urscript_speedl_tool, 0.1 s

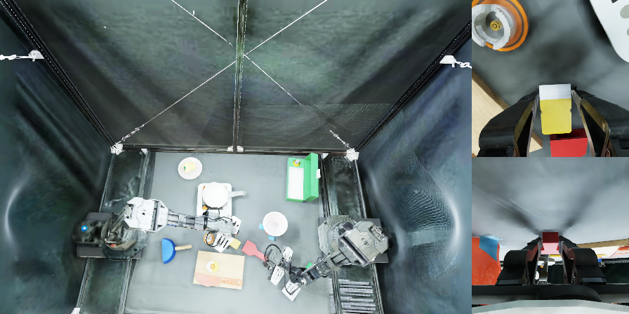R 152 1251 124, -63 67 38, -53 -1 -85, 22. L 2 1250 200, -1 100 -1, 54 1 84, 35. Camera 1263, 2 90 43, 100 -3 0

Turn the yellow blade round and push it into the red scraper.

speedl(in_tool([0.000, 0.000, 0.000, 0.00, 0.00, 0.00]), a=5) # right
rq_move(255) # right
speedl(in_tool([0.000, 0.000, 0.000, -0.07, -0.01, 0.01]), a=5) # left
rq_move(58) # left
